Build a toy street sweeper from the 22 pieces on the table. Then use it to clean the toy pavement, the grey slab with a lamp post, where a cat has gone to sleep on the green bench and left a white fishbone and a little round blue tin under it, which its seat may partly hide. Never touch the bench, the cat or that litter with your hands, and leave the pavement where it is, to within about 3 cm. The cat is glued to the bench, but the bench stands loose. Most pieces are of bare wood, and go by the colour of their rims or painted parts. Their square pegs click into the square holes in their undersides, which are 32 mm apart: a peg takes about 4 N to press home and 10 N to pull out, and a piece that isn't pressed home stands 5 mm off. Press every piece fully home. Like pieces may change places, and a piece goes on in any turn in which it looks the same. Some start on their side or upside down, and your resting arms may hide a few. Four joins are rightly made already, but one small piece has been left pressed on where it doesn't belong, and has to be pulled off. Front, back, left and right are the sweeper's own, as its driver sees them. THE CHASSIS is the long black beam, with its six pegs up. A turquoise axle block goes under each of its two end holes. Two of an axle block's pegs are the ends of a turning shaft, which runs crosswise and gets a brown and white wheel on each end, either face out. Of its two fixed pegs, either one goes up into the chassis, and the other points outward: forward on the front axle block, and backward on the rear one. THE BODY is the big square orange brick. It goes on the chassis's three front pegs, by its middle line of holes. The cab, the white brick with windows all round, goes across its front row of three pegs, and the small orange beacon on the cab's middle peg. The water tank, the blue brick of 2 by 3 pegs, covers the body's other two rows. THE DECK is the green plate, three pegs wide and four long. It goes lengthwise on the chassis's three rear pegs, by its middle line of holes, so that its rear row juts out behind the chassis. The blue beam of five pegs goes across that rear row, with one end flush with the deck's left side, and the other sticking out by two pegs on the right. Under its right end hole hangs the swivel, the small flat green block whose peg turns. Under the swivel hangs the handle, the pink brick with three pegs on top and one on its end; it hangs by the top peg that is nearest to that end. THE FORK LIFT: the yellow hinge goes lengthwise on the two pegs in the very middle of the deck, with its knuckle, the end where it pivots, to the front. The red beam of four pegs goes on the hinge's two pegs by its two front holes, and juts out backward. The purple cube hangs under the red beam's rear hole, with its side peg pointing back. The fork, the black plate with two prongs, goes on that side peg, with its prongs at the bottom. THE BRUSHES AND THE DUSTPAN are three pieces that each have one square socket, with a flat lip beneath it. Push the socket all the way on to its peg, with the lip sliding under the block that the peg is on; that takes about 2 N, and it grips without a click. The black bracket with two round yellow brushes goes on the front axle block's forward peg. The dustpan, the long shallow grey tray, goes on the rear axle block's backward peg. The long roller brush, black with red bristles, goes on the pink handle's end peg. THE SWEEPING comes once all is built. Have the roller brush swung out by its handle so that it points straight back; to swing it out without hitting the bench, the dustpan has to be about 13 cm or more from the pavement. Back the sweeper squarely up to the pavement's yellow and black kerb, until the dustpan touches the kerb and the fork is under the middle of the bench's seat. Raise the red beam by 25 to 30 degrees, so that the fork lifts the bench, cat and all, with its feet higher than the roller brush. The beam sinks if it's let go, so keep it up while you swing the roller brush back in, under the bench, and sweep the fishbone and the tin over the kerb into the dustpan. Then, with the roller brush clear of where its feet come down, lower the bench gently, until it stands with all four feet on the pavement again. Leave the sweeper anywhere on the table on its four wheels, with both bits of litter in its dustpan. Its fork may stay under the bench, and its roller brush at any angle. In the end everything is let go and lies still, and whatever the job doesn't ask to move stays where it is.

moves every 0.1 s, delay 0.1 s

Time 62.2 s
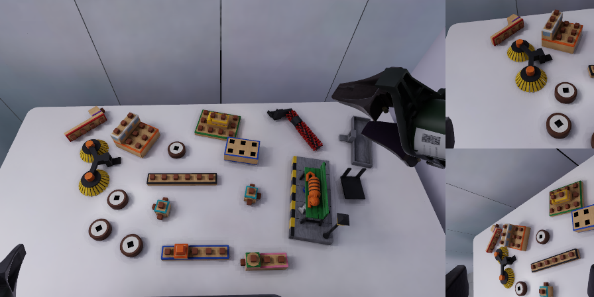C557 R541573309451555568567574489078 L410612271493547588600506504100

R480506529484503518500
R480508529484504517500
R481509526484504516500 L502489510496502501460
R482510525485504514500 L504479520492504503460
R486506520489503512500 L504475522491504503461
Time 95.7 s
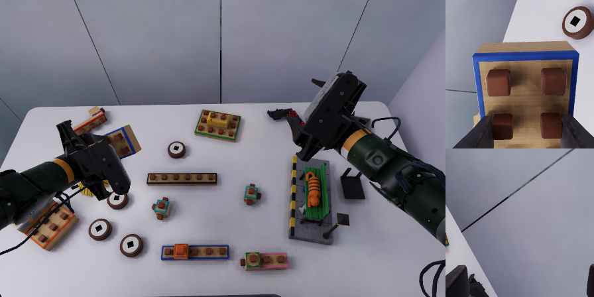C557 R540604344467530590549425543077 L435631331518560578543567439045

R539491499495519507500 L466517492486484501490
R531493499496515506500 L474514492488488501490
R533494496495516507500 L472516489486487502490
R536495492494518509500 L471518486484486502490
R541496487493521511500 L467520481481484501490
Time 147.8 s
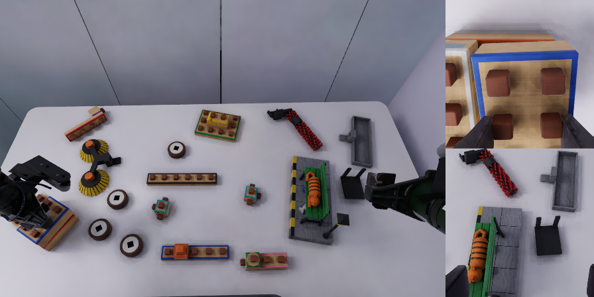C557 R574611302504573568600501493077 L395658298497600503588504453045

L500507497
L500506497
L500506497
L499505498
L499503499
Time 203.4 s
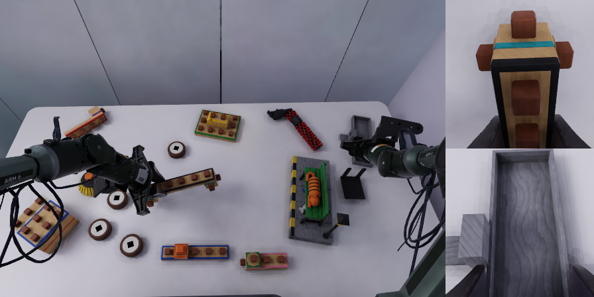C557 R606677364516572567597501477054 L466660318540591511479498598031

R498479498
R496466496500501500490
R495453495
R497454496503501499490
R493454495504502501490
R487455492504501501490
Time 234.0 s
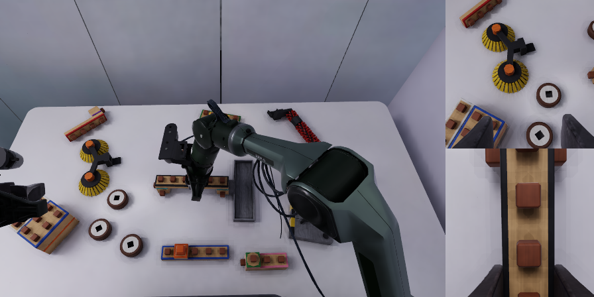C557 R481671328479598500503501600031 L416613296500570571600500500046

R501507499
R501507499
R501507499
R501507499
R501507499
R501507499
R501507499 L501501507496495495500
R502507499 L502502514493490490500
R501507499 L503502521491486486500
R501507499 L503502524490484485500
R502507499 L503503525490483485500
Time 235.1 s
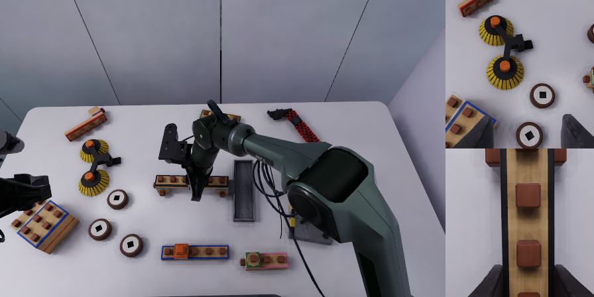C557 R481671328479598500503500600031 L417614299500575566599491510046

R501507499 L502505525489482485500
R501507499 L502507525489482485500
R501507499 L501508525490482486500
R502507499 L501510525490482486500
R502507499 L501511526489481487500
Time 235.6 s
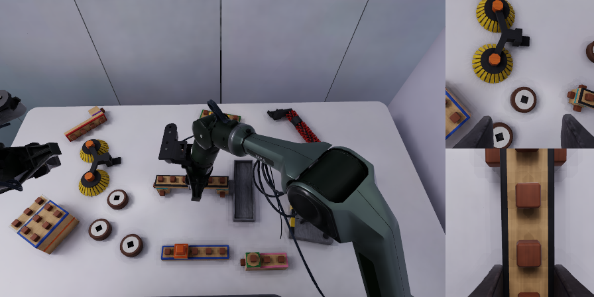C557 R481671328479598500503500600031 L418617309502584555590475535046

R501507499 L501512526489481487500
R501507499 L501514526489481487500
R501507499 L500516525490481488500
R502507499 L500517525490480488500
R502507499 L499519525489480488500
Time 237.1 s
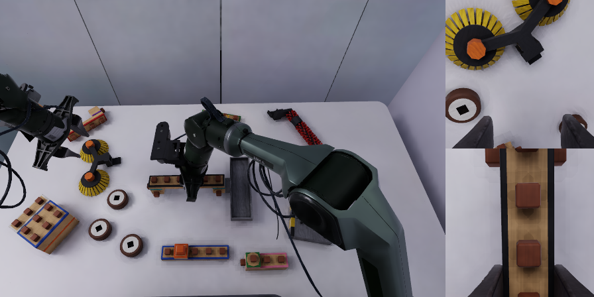C557 R478664326479598502499498600031 L419641335513597520523477595046

R478452493511495503490 L498520512492487494500
R476449491512495504490 L498522511492486494500
R476448491512495504490 L498523511491486495500
R478448491512496504490 L499523510491486495500
R480448490512496505490 L499523510491486495500
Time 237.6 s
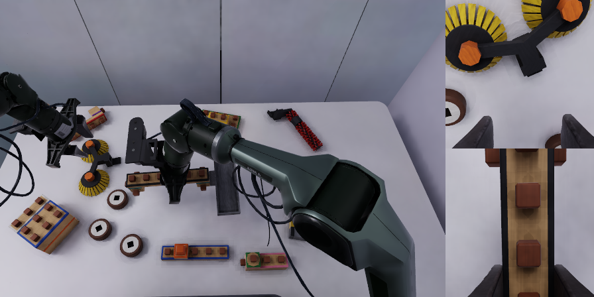C557 R468651322476596512490485598031 L419648340516598514505485599046

R481448489512497505490 L498524509491486495500
R483450490511497505490 L498523508492486495500
R488459494508499504490 L499517505494490496500
R492463496507499504490 L500514504495492497500
R494465496506500504490 L500512504495493498500
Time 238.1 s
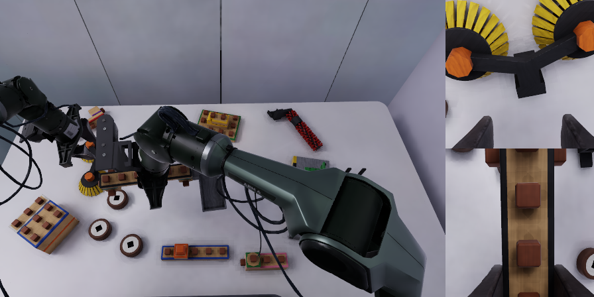C557 R460638317471593522485473595031 L418656344520598508487495599046

R495466496506500504490 L500512504495493498500
R495467497506500505490 L500511502495493498500
R496470498506500504490 L500510501496495498500
R497472500505500504490 L500508501496496498500
R497473500505501504490 L500507501497496498500
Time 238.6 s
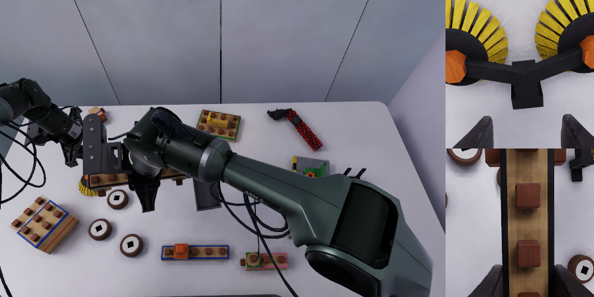C557 R458632314468591525483468593031 L418660345522597505480499598046

R498473500504501504490 L500507501497496498500
R498473500505501504490 L500507501497496499500
R498473501504500504490 L500507501497497499500
R499476502504501504490 L500505501498498499500
R501478503503501503490 L500503500
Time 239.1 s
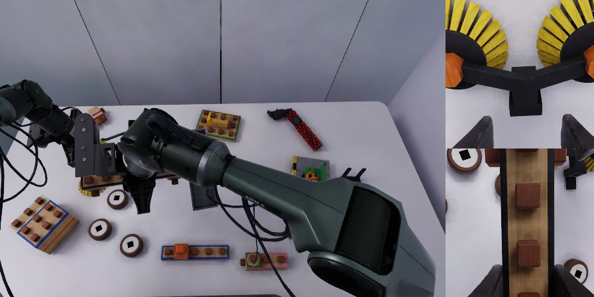C557 R456629313466590527483466592031 L418662346523597504476502597046

R501481503503501503490 L501502500
R501481503503501503490 L501502500
R501481503503501503490 L501502500
R502481504503501503490
R501484503502501502490
R501490502
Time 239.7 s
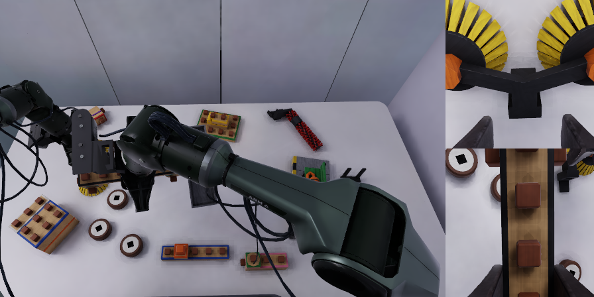C557 R456626313465589529484464592031 L418663346523597504475502597046

R501496501
hold
hold
hold
hold
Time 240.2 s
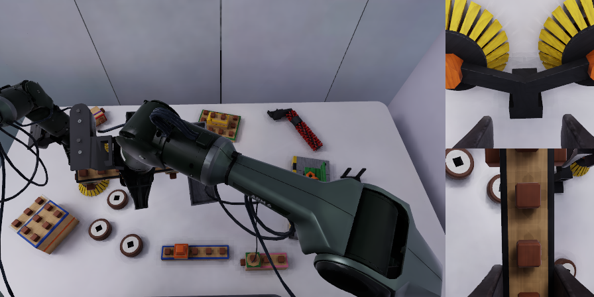C557 R456624313464589530484463592031 L418663346523597503475503597046

L502509500
L504516501
L504517501
L504517501
L505515501
L506514501
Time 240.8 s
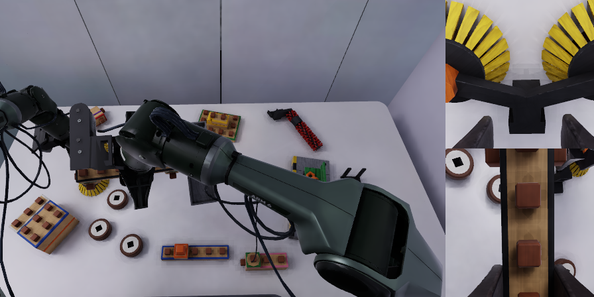C557 R456623313464589530484463592031 L418667346524597502473504596046

L506513500
L505511500
L505510500
L505510500
L506511500
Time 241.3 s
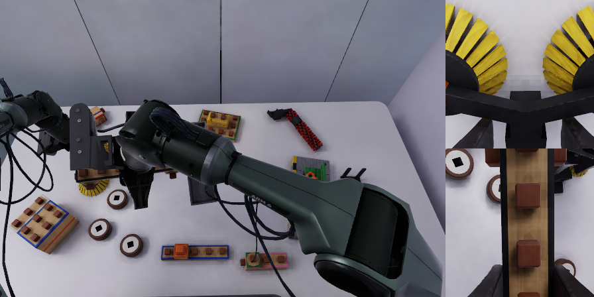C557 R456623313464589530484463592031 L419671347524597502473504596046

L505509500
L505506499
L504504499
L503503499501502501460
L503503499501502501460
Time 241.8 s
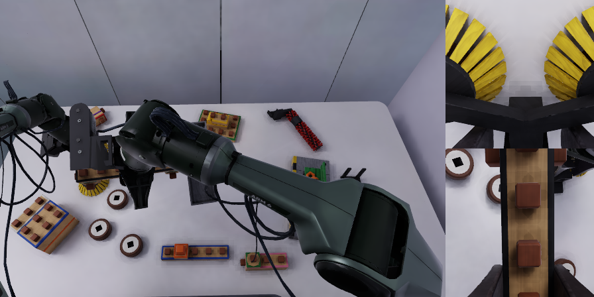C557 R456623313464589530484463592031 L420673347524597502473504596038

L503503499501502501470
L503503499501502501474
L503503499501501501474
L502503499500501500474
L501503499
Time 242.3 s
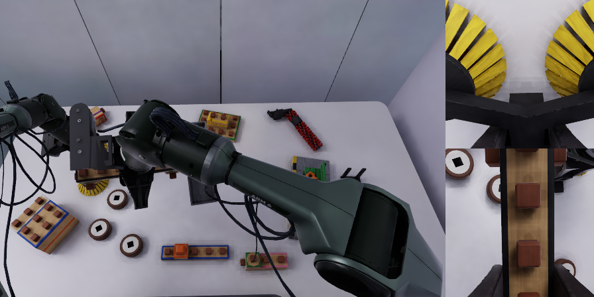C557 R456623313464589530484463592031 L420673347524597503474503596028

L501503499
L501503499
L500503499
L500503499
L500503499
L500502499
L500502499
L500490499
L500478499
L498465496501500500490
L495452494503500501490
L493450496504499501490
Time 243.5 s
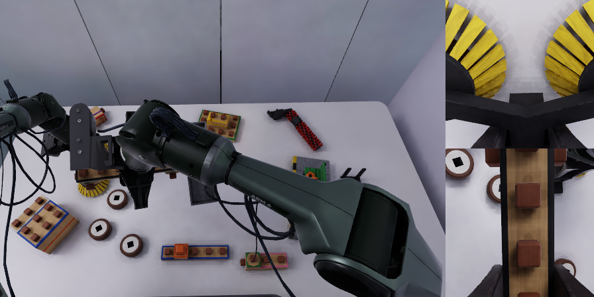C557 R456624313464589530484463592031 L421668346524597503475503597028

L489451491505499501490
L485453484505498501490
L482451479505498502490
L484460485504499502490
L483464480504499502490
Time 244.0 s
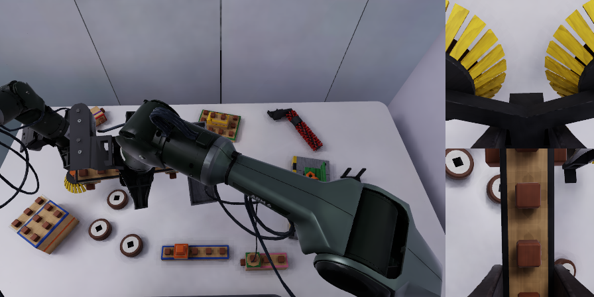C557 R456624313464589530484463592031 L419655341524597508474498597028

L481466473505499503490
L479464466506499503490
L483470476505499503490
L483475475505499504490
L483479468505500504490
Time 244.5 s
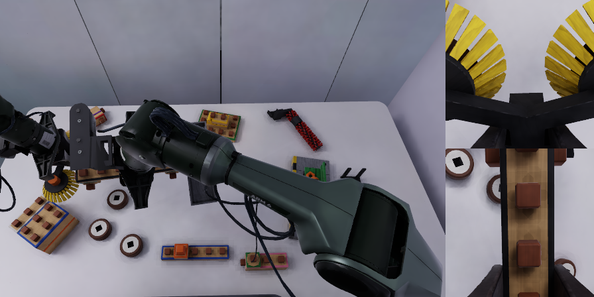C557 R456624313464589530484463592031 L414647331522597512474494596028

L481479461506500505490
L483482473506499504490
R493510498498499500490 L485487474506499505490
R487519496496498500490 L486492470506499505490
R482526494495497500490 L485495462506499506490
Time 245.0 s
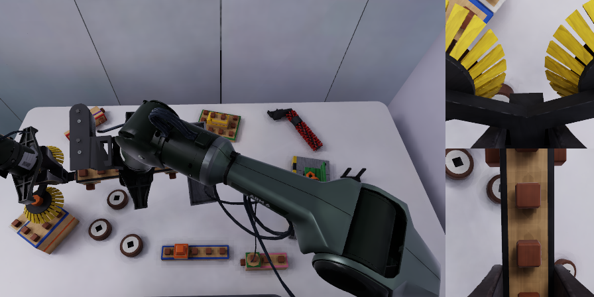C557 R455625314465589529484463592031 L410644317519597515475490596028

R484520494495497501490 L487494473505499505490
R482519493495496502490 L489498474505499505490
R480518492495496503490 L490502474505499506490
R480519492495496503490 L491505472504499506490
R483517493496497502490 L491503477504498505490
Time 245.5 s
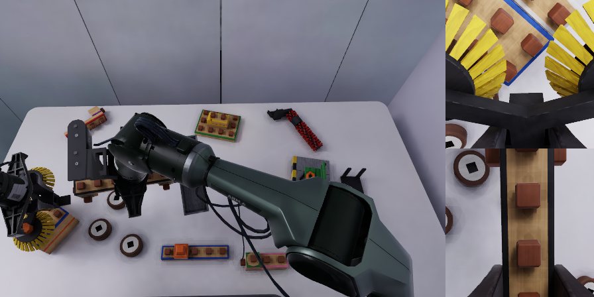C557 R450635312466591522481470594031 L409648303515597518475486596028

R485516493496497502490 L494500487504499504490
R486513493497497502490 L497498495504499504490
R486511493497497503490 L499496499504499503490
R487509494498497503490 L500495501503499503490
R489507494498498503490 L500494501503499503490
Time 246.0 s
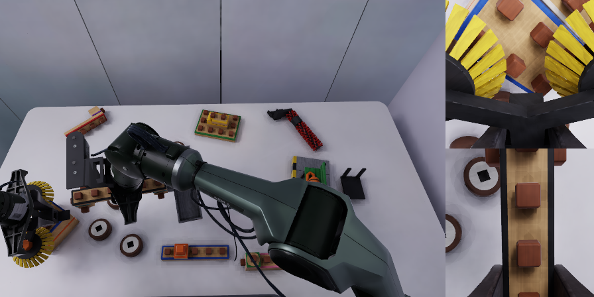C557 R446643310465592516478475594031 L409652297512597518475485596028

R490505494498498502490 L500494501503499502490
R490505494498498502490 L499494501503499502490
R490505494498498502490 L500494501503499502490
R491506494498498502490 L500494502503499502490
R493503494 L499493503503498502490
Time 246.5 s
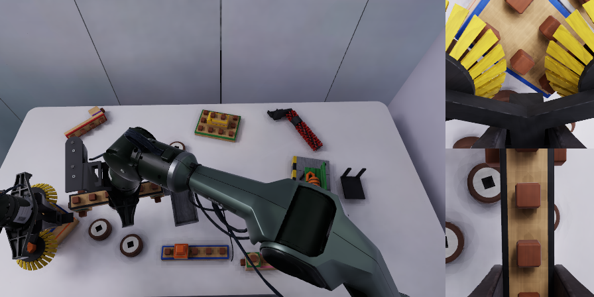C557 R444646309465593514477477595031 L410653296512598518476485596028

R494500495 L497492503503498502490
R494498496 L496492503503499502490
R495498496 L496491503503499502490
R495498496 L496491503503499502490
R495498496 L496493503502499502490
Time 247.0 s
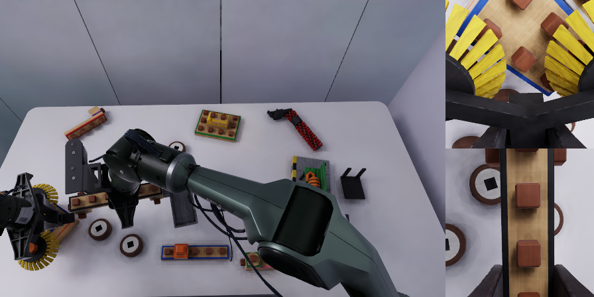C557 R444647309464593513477478595031 L411653296511597519475484595028

R496498496 L497495503
R498499498 L498496503
L499497502
hold
hold
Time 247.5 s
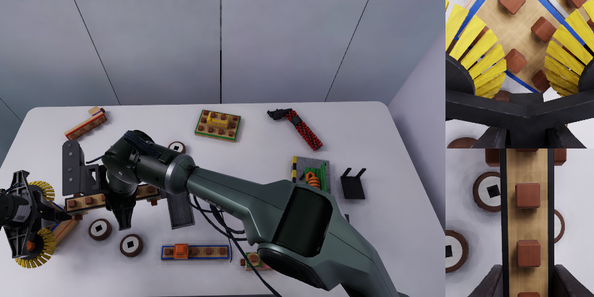C557 R442646308463592512476478595031 L410651297510597521474482595028

hold
hold
hold
L499500500
L500498501
L501495501
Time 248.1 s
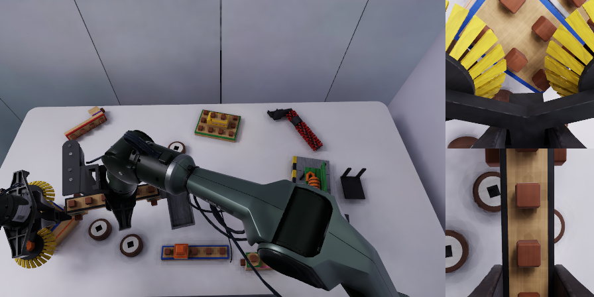C557 R442647308463592512476478595031 L410651297510597521474482595028

L502493501
L503492502501500500490
L503492502
L504495502
L506498502
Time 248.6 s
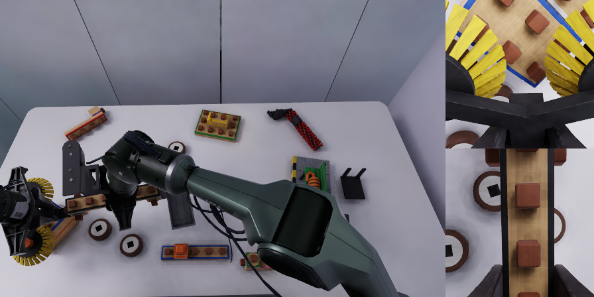C557 R442647308463592512476478595031 L410648297510597521475482595028

L508500502
L508501502
L507501502
L505498502
L504496501
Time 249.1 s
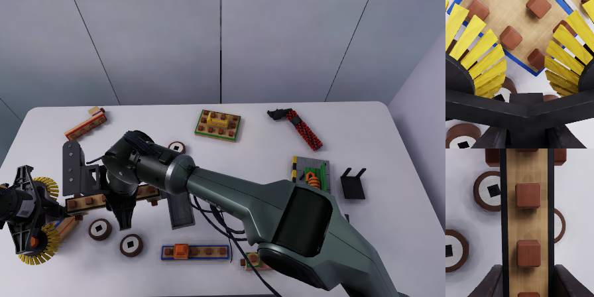C557 R442647308463592512476478595031 L413648298510597521475482595028

L503497501
L502498501
hold
hold
hold
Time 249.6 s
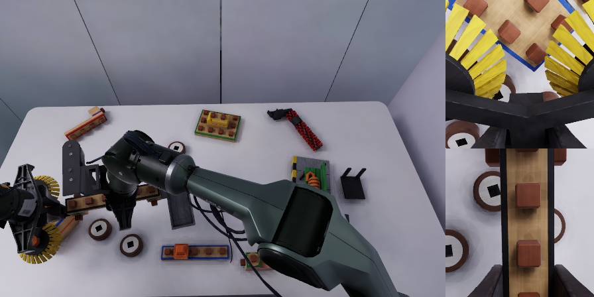C557 R442647308463592512476478595031 L414647298510597521474482595028

L504500501
L507500502
L508501503
L507501503
R492495498500500503490 L509501504
R485489496501500507490 L512501504501500498490
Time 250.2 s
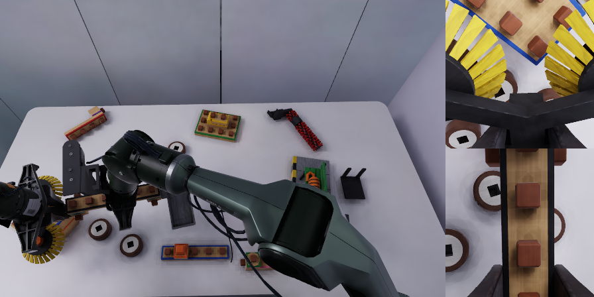C557 R442647308463592512476478595031 L416647298509597521475482595028

R478484495502500510490 L513501503501500497490
R472480493502500512490 L514500502501500495490
R475481494502500511490 L512501501502500496490
R478482495502500510490 L509502500504500497490
R478482494502500510490 L510502500499499496490
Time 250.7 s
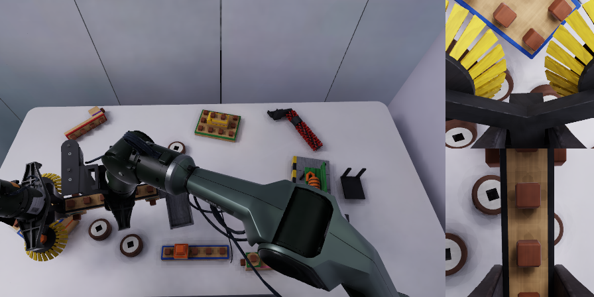C557 R441646308461591513477477594031 L417647299508597523475480595028

R478482494502500510490 L511502500493499494490
R478483494501500510490 L511502500493499494490
R478483493501499510490 L511502499495499494490
R483487493501499507490 L508503498498499496490
R488491494501499505490 L507503498499499497490
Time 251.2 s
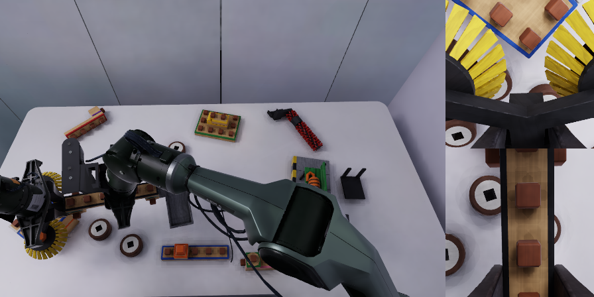C557 R441646308461591513477477595031 L417647300509597521476482595028

R491493496501500503490 L505503498500499498490
R493495496500500502490 L505503498
R495496496500500501490 L504504497500500498490
R497498497 L503504497501500499490
R499499497500499500490 L503504497
R501501498500500499490 L502504498
R503502499499500498490 L502504498500499500490
R503502499 L502503499
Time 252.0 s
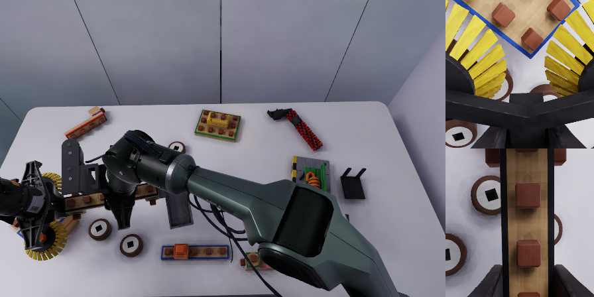C557 R442646308461591513477477595031 L417647299509597521475481595028

R503502499 L502503499
R502501499 L501502499
L501502500
L500502500
hold
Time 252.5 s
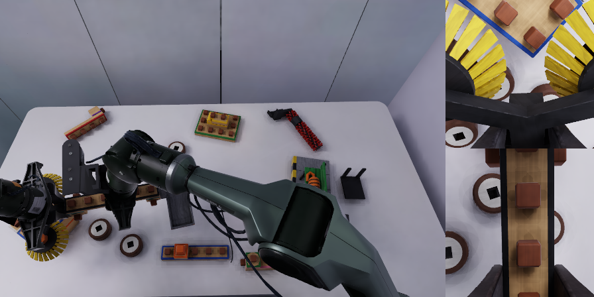C557 R442646308462592512477478595031 L418647299509597521475481595028

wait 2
L499501500500500500516
L499501500500500500516
L499500500500500500513
R498499501
R498499502
